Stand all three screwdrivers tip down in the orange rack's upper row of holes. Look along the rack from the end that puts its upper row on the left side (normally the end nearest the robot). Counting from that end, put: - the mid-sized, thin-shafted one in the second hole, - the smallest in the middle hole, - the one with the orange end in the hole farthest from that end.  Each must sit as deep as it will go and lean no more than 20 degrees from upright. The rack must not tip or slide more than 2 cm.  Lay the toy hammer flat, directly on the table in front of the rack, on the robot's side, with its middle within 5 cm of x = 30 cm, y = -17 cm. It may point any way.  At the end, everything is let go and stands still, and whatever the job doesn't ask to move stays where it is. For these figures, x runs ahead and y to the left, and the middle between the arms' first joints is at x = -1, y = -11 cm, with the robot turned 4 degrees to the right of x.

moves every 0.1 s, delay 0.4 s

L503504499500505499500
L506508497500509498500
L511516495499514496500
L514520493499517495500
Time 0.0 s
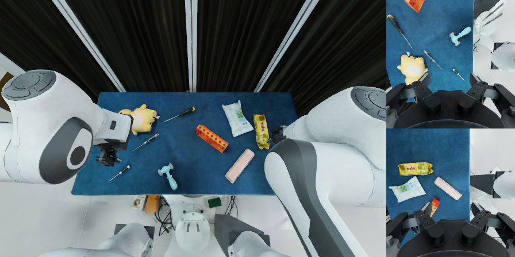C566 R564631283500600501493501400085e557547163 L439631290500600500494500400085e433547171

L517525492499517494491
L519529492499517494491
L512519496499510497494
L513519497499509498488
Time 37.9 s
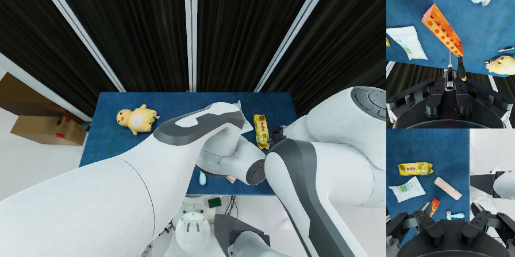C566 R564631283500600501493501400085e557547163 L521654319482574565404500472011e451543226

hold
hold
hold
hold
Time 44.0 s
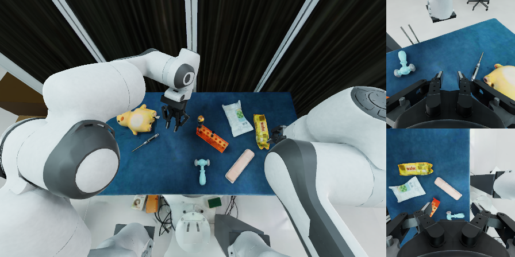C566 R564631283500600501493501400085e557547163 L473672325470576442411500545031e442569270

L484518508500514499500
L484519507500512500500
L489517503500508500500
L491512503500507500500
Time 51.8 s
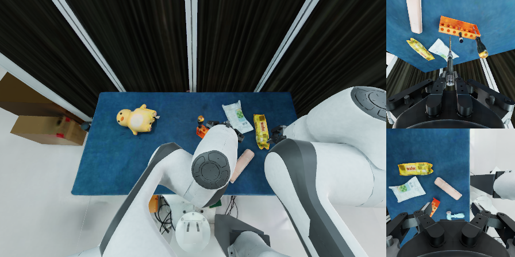C566 R564631283500600501493501400085e557547163 L531635312528575560409499542015e459544191

L500506500503499499490
L499506499503499499490
L500505499
hold
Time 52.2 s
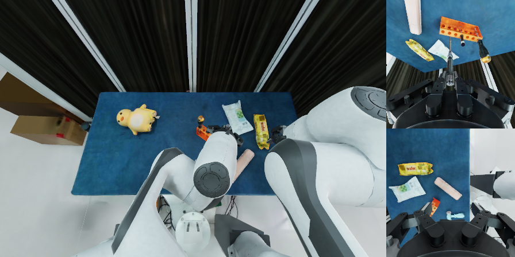C566 R564631283500600501493501400085e557547163 L532640311528573563409499541015e462545192

L498500502
L498498502
L498498502
L498498502
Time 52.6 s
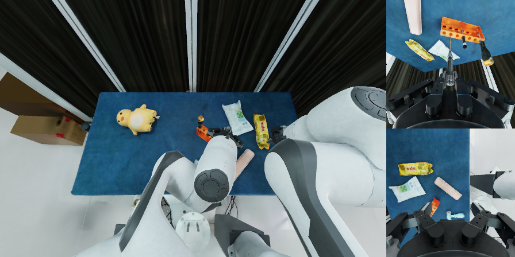C566 R564631283500600501493501400085e557547163 L532642310528571564409499541015e464546192

L498498502
L498498502
L498498501
L498499501
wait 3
L500500501
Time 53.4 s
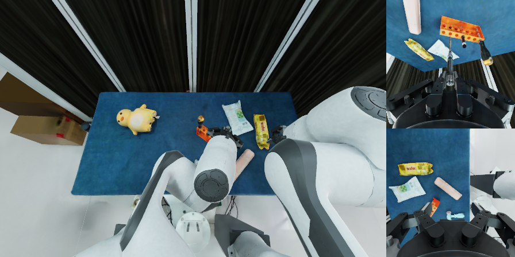C566 R564631283500600501493501400085e557547163 L532643311528571565409499541015e465546192

L500500502
L501508502
L501514501
L501525500
L500530500
L501520501
L501516501
L503516500
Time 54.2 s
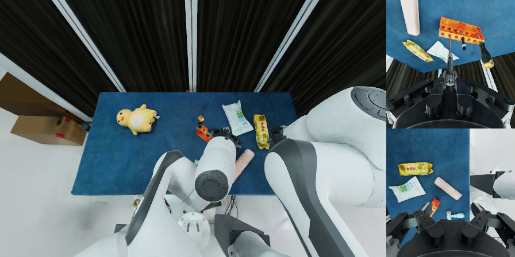C566 R564631283500600501493501400085e557547163 L532647311527571565408498540015e468547195

L501521500
L500511502
L501508501
L502508500
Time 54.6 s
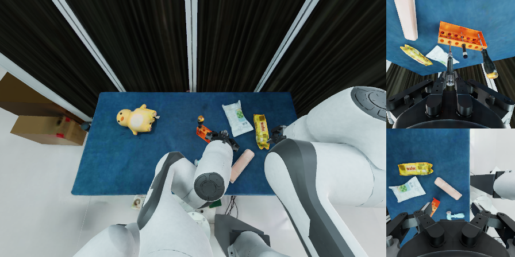C566 R564631283500600501493501400085e557547163 L532655311527571565409498540015e472548200

L500510501
L501508501
L501507501
L501506501
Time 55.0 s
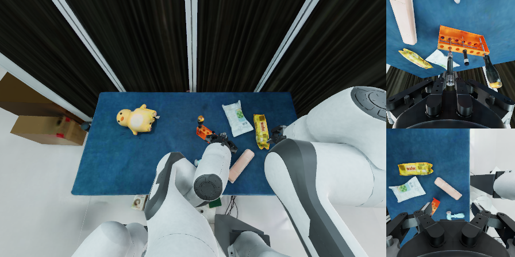C566 R564631283500600501493501400085e557547163 L532660311528571565409498540015e476550203

L501507501
L501504501
L501502501
L501500501500500499528
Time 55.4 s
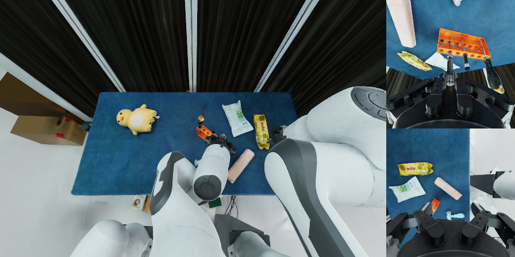C566 R564631283500600501493501400085e557547163 L532664311527571565409498540015e479551205

L501500500500500499528
L501500501500500500528
L500500500500500500519
L500500500500500500510
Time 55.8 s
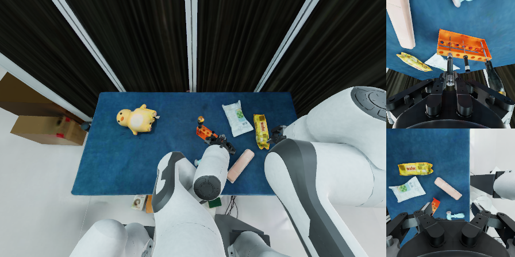C566 R564631283500600501493501400085e557547163 L532666311528571565409498540015e480552206

hold
hold
hold
L500487499
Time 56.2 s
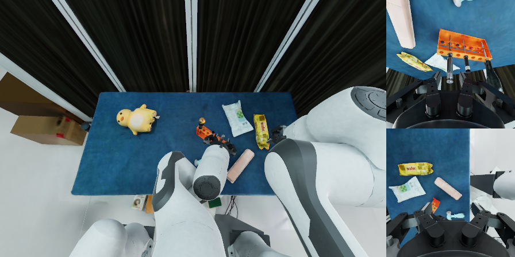C566 R564631283500600501493501400085e557547163 L532666311528571565408499540043e480552206

L500475499
L500460497
L499453497
L498449498
L499450497
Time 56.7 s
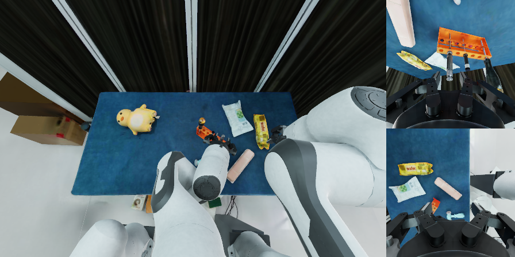C566 R564631283500600501493501400085e557547163 L532663311528570566409499540043e478551205

L498470499
L499491499
L498505499
hold
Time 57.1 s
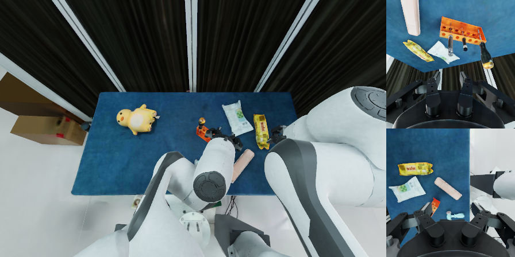C566 R564631283500600501493501400085e557547163 L532647311529570566409499541043e467546196

hold
hold
hold
hold
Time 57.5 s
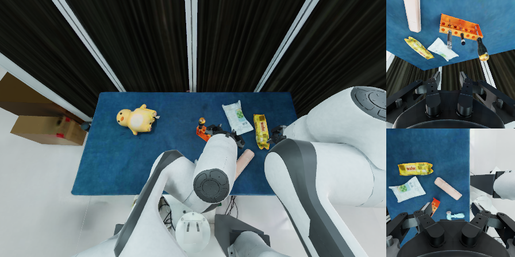C566 R564631283500600501493501400085e557547163 L532639311528570565408499540043e463546190

hold
hold
hold
hold
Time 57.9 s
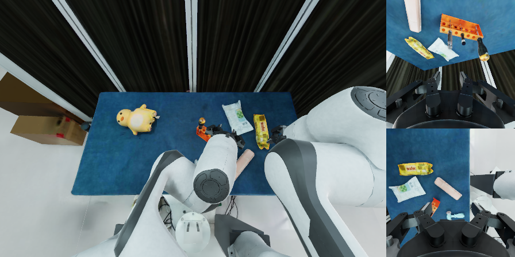C566 R564631283500600501493501400085e557547163 L532639311528570565408499540043e463546190

hold
hold
hold
hold
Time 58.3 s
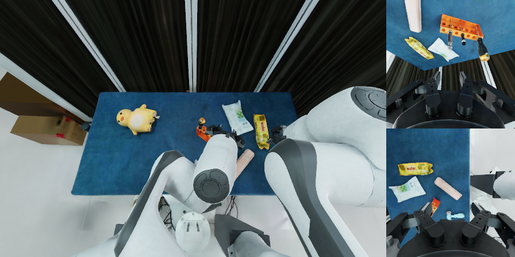C566 R564631283500600501493501400085e557547163 L532639310528570565408499540043e463546190

hold
hold
hold
hold
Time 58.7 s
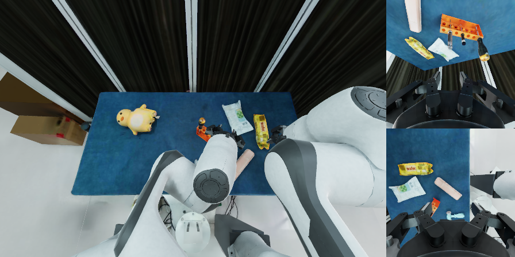C566 R564631283500600501493501400085e557547163 L532639310528570565408499540043e463546190

done
